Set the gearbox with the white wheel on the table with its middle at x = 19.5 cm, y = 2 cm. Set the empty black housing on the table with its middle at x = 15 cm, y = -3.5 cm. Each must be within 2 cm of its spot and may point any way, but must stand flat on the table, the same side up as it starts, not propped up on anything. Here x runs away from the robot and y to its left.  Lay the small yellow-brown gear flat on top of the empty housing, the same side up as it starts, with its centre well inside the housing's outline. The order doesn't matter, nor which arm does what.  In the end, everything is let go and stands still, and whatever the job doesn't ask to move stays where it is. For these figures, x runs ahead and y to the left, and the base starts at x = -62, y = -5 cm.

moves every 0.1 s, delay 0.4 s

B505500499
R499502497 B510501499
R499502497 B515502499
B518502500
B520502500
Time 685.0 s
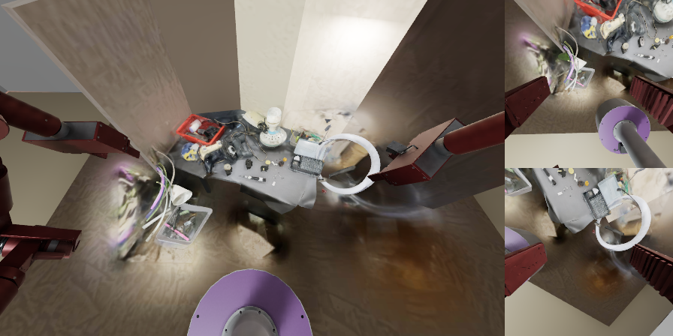C559 R599608317499596530575481564092e676525248 L402607326504595531600496500092e362607264 E500559

B520503500
B520503500
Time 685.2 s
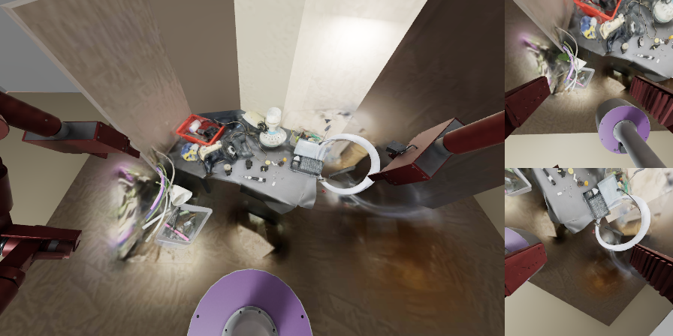C559 R599608317499596530575481564092e676525248 L402607326504595531600496500092e362607264 E500559

B520503500
B520503500
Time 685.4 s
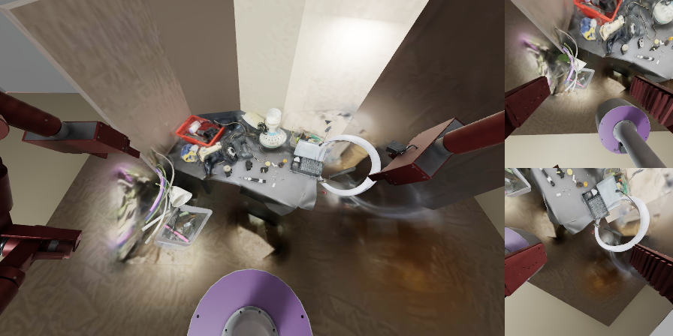C559 R599608317499596530575481564092e676525248 L402607326504595531600496500092e362607264 E500559

B519503500
B519503500
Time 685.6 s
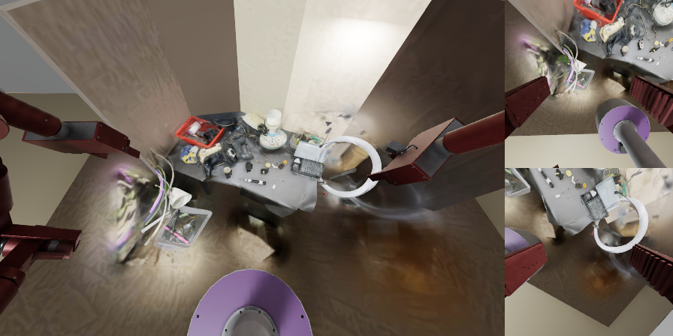C559 R599608317499596530575481563092e676525247 L402607326504595531600496500092e362607264 E500559

B519503500
B520504500
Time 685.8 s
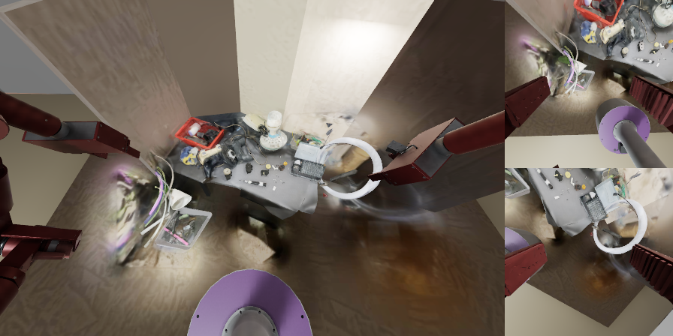C559 R599608317499596530575481563092e676525247 L402607326504595531600496500092e362607264 E500559

B520504500
B520504500
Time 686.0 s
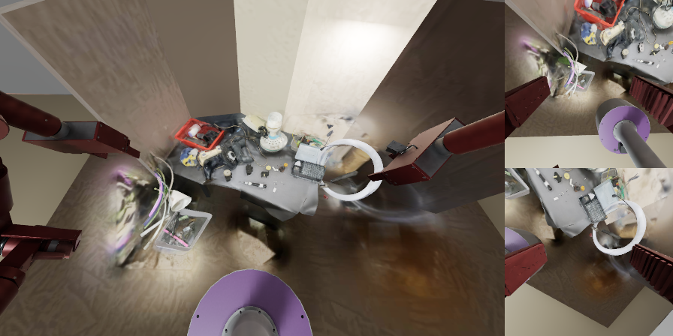C559 R599608317499596530575481563092e676525247 L402607326504595531600496500092e362607264 E500559

B520503500
B520503500
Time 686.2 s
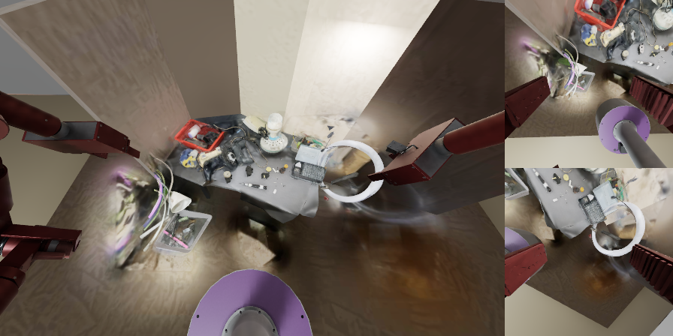C559 R599608317499596530575481563092e676525247 L402607326504595531600496500092e362607264 E500559

B520503500
B520503500
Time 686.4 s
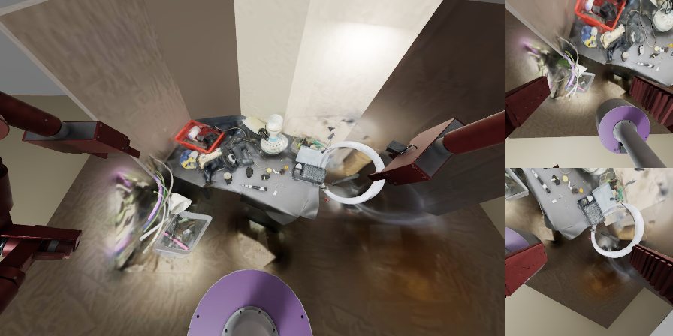C559 R599608317499596530575481563092e677525247 L402607326504595531600496500092e362607264 E500559

B520503500
B520503500
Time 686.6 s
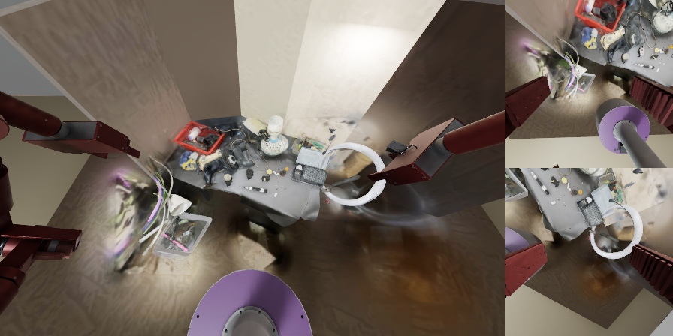C559 R599608317499596530575481564092e676525247 L402607326504595531600496500092e362607264 E500559

B519503500
B519503500
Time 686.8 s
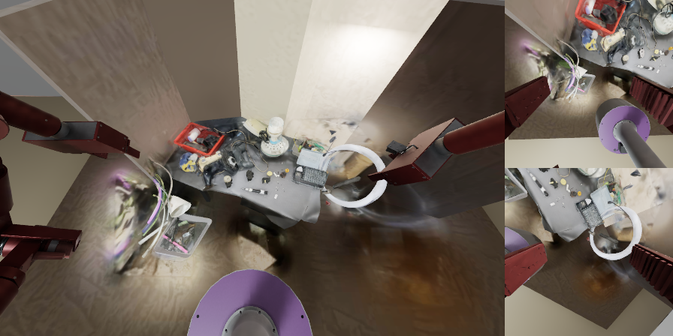C559 R599608317499596530575481564092e676525247 L402607326504595531600496500092e362607264 E500559

B519504500
B520504500
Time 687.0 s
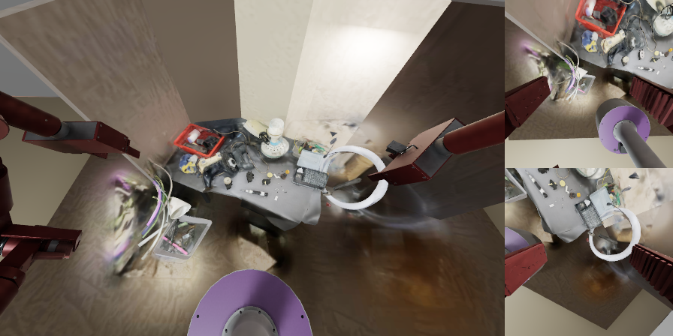C559 R599608317499596530575481564092e676525247 L402607326504595531600496500092e362607264 E500559

B520504500
B520503500
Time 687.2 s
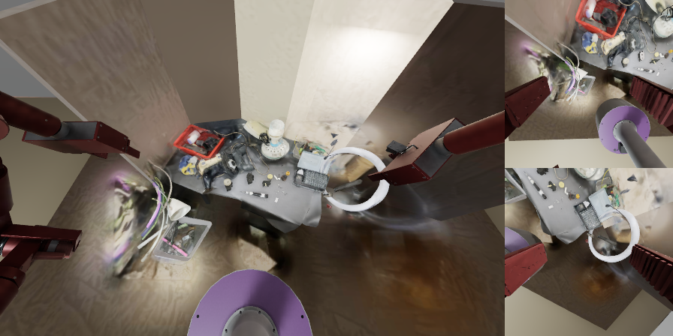C559 R599608317499596530575481564092e676525247 L402607326504595531600496500092e362607264 E500559

B520503500
B520503500
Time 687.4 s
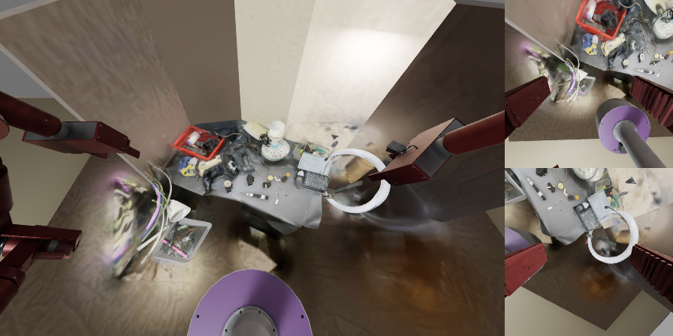C559 R599608317499596530575481564092e676525247 L402607326504595531600496500092e362607264 E500559

B520503500
B520503500
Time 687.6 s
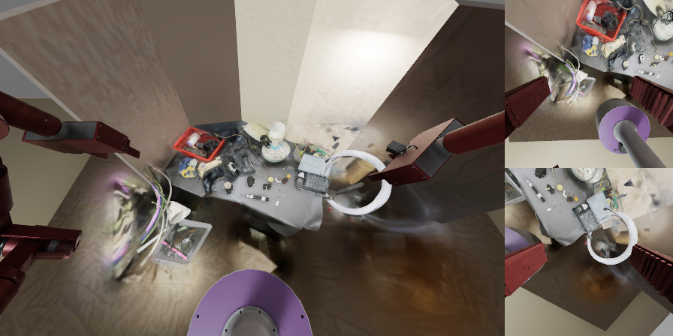C559 R599608317499596530575481564092e676525247 L402607326504595531600496500092e362607264 E500559

B520503500
B520503500
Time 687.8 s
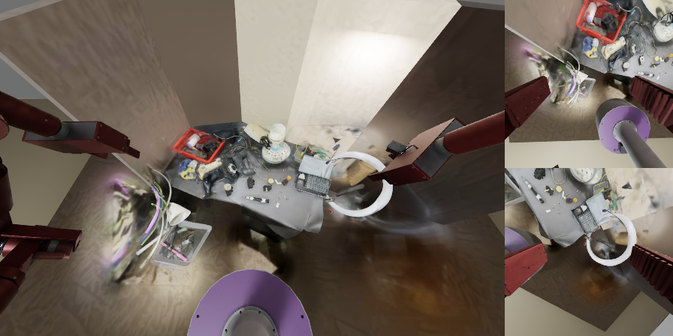C559 R599608317499596530575481564092e676525247 L402607326504595531600496500092e362607264 E500559

B519503500
B519503500
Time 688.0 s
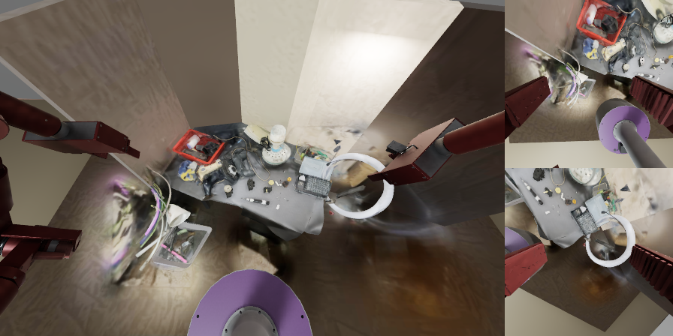C559 R599608317499596530575481564092e676525247 L402607326504595531600496500092e362607264 E500559

B519504500
B520504500
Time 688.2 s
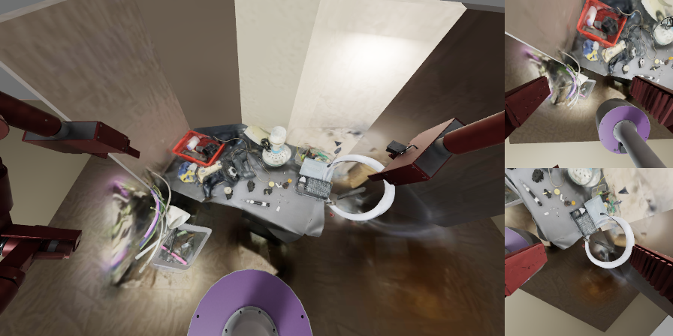C559 R599608317499596530575481564092e676525247 L402607326504595531600496500092e362607264 E500559

B520504500
B520503500
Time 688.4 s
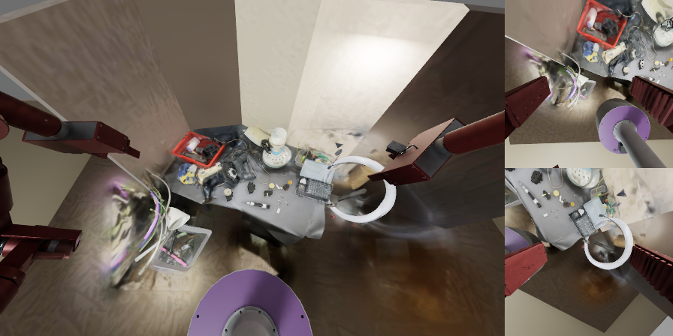C559 R599608317499596530575481564092e676525247 L402607326504595531600496500092e362607264 E500559

B520503500
B520503500
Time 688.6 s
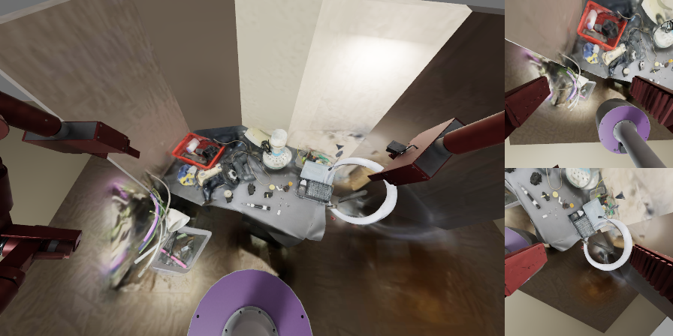C559 R599608317499596530575481564092e676525247 L402607326504595531600496500092e362607264 E500559

B520503500
B520503500
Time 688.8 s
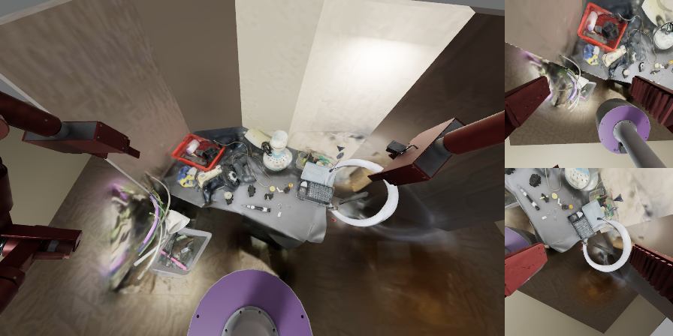C559 R599608317499596530575481564092e676525247 L402607326504595531600496500092e362607264 E500559

B520503500
B520503500
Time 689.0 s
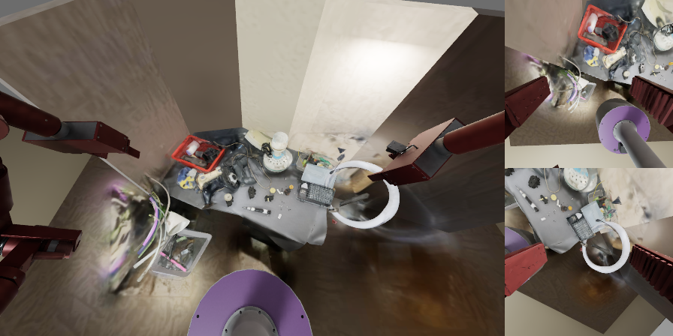C559 R599608317499596530575481564092e676525247 L402607326504595531600496500092e362607264 E500559

B519503500
B519504500
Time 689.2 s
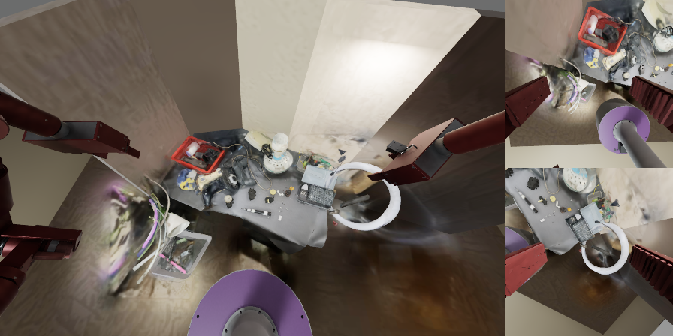C559 R599608317499596530575481564092e676525247 L402607326504595531600496500092e362607264 E500559

B519504500
B520504500
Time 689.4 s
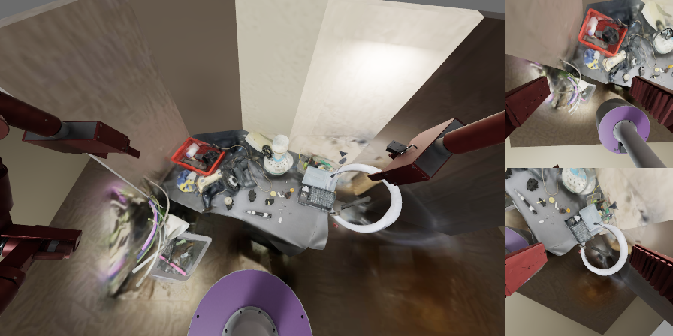C559 R599608317499596530575481564092e676525247 L402607326504595531600496500092e362607264 E500559

B520503500
B520503500
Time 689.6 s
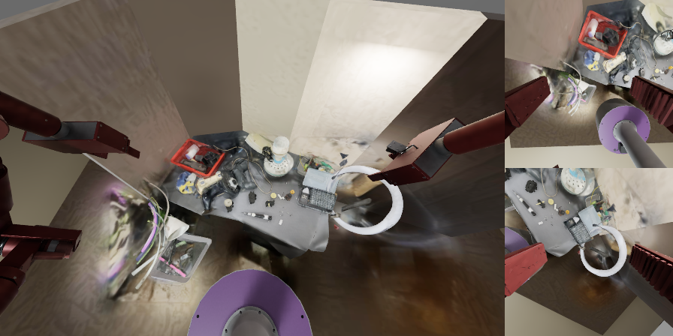C559 R599608317499596530575481564092e676525247 L402607326504595531600496500092e362607264 E500559

B520503500
B520503500
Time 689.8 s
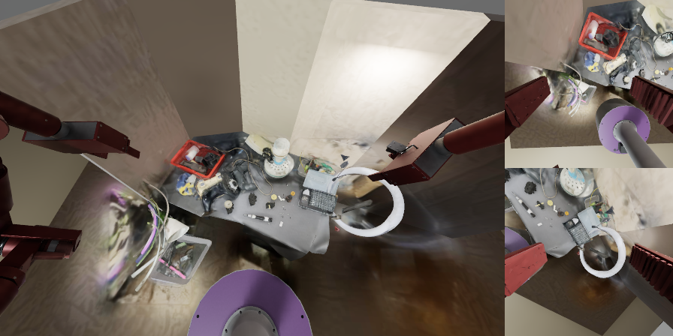C559 R599608317499596530575481564092e676525247 L402607326504595531600496500092e362607264 E500559

B520503500
B520503500
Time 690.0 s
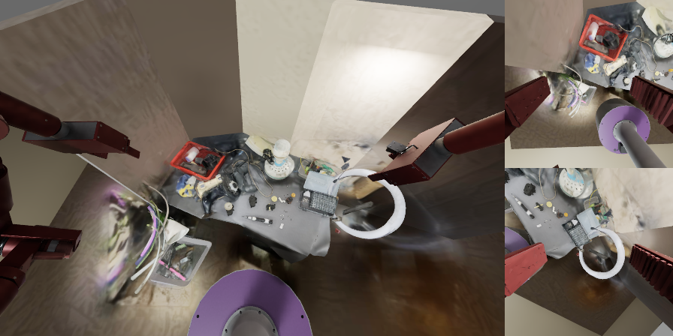C559 R599608317499596530575481564092e676525247 L402607326504595531600496500092e362607264 E500559

B520503500
B520503500
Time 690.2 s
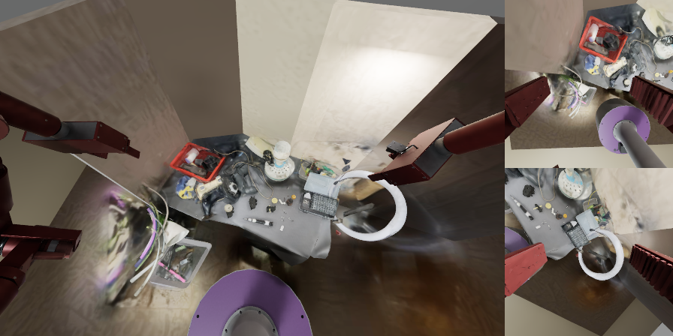C559 R599608317499596530575481564092e676525247 L402607326504595531600496500092e362607264 E500559

B520504500
B520504500
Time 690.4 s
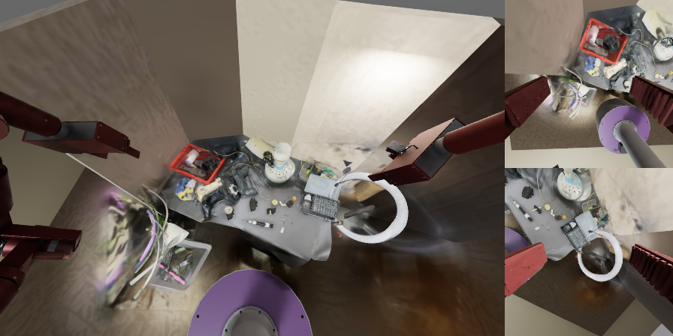C559 R599608317499596530575481564092e676525247 L402607326504595531600496500092e362607264 E500559

B519504500
B519503500
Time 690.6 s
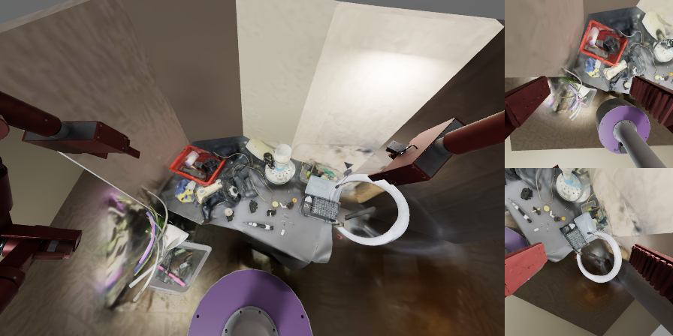C559 R599608317499596530575481564092e676525247 L402607326504595531600496500092e362607264 E500559

B519503500
B520503500
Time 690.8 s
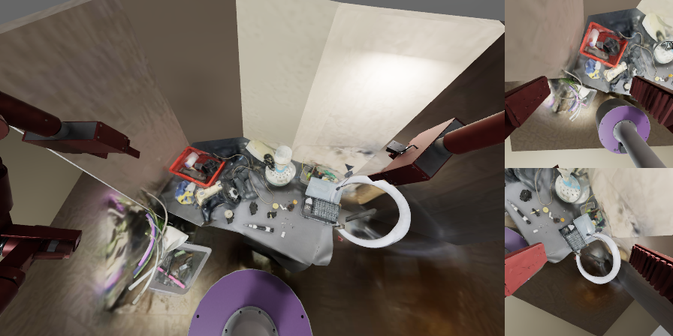C559 R599608317499596530575481564092e676525247 L402607326504595531600496500092e362607264 E500559

B520503500
B515503500
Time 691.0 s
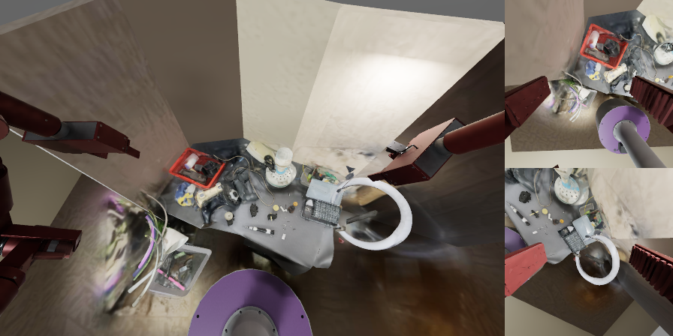C559 R599608317499596530575481564092e676525247 L402607326504595531600496500092e362607264 E500559

B510502500
B505502500
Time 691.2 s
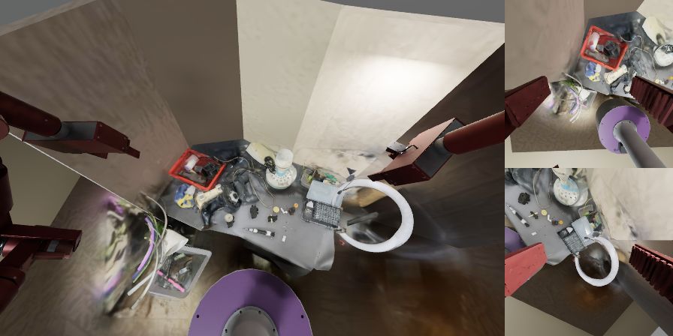C559 R599608317499596530575481564092e676525247 L402607326504595531600496500092e362607264 E500559

hold
hold
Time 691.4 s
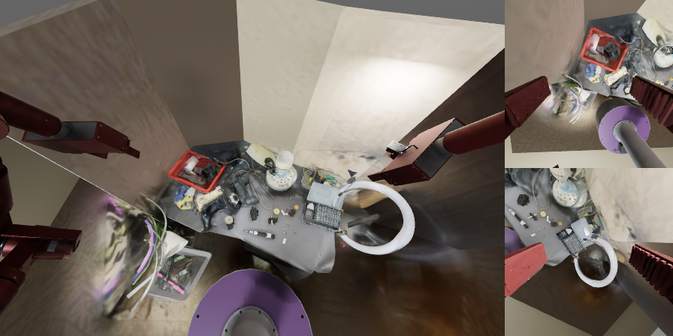C559 R599608317499596530575481564092e677525247 L402607326504595531600496500092e362607264 E500559

hold
R494505500499502500500
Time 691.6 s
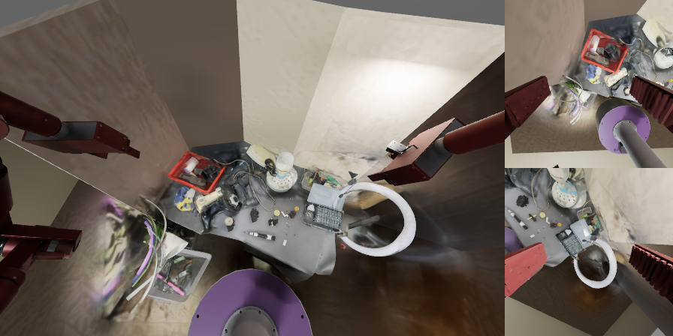C559 R599608317499596530575481564092e676525247 L402607326504595531600496500092e362607264 E500559

R488510500498503500500
R476521498498503500500
R467529498498504501500
R459536497497505501500
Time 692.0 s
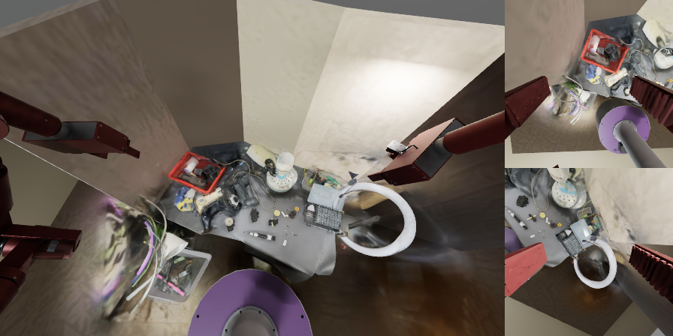C559 R598608317499596529576482562092e676525249 L402607326504595531600496500092e362607264 E500559

R453541497496505500500e459502552
R451543497496505500494e454506553
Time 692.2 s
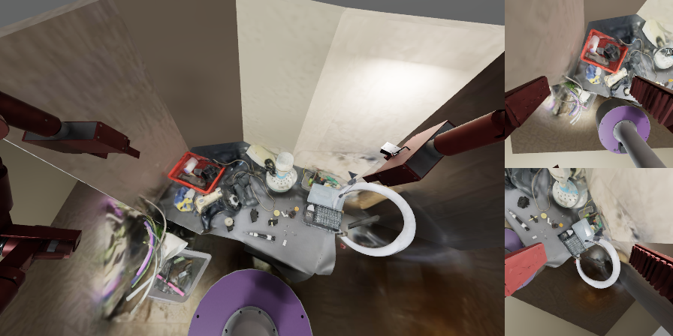C559 R591613317499596528578484560092e672525256 L402607326503595531600496500092e362607264 E500559

R451542497496506500494
R452542496495506501492
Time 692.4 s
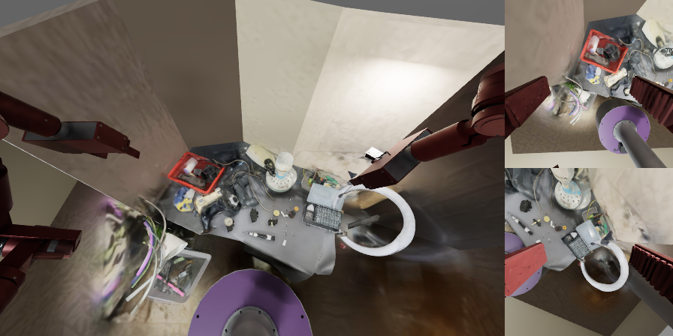C559 R585619317499597526581485557092e666525263 L402607326503595531600496500092e361607264 E500559

R451543496495506501494
R451543496495507501493
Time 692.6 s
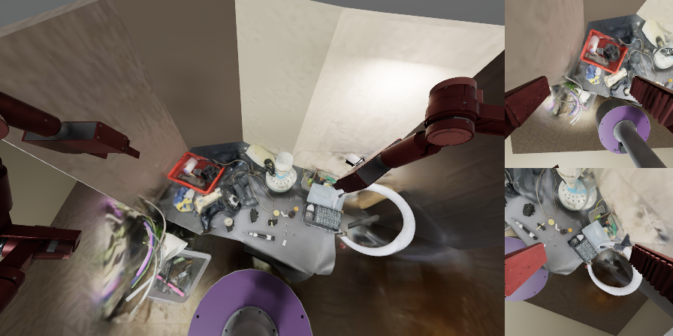C559 R572630316501597523584487553089e655528276 L402607326503595531600496500092e361607264 E500559

R451542496496507501494
R451542496496507501493
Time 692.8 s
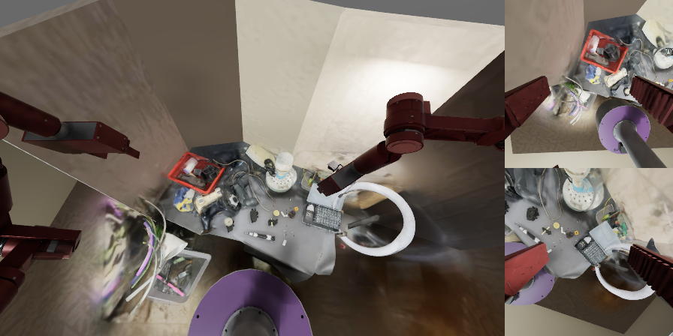C559 R565637315501598520586489550085e648531283 L402607326503595531600496500092e361607264 E500559

R451542496495507501494
R451542496495507500493
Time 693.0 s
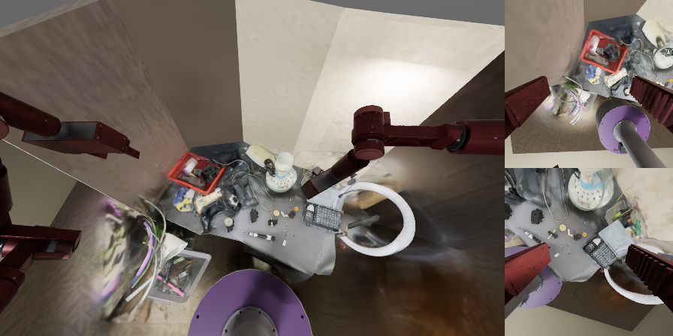C559 R552648315501599516590492544080e635539292 L402607326503595531600496500092e361607264 E500559

R451542496496507500494
R451542495496507501493
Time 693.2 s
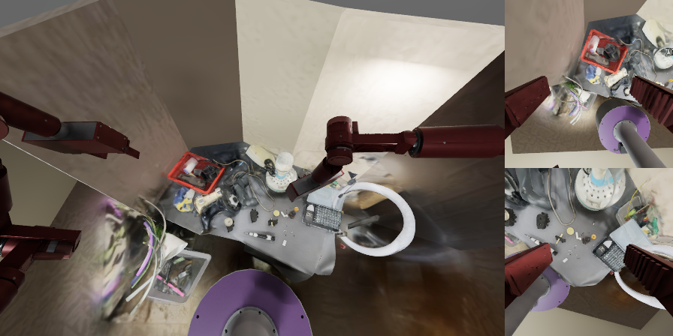C559 R542657314502599513592494539076e625547296 L402607326503595531600496500092e361607264 E500559

R452542495496506501494
R454545496496506501495
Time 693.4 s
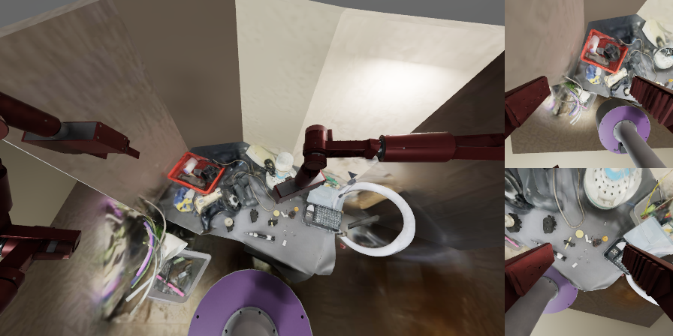C559 R532666314502600509594495534072e614555299 L401607326503595531600496500092e361607264 E500559

R456547496496506501500
R467547496497505501500
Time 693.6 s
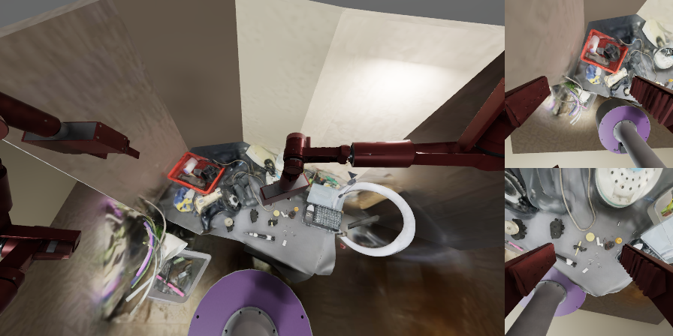C559 R522675313502600506596496529068e604563299 L401607326503595531600496500092e361607264 E500559

R476545496498504501500
R488533497
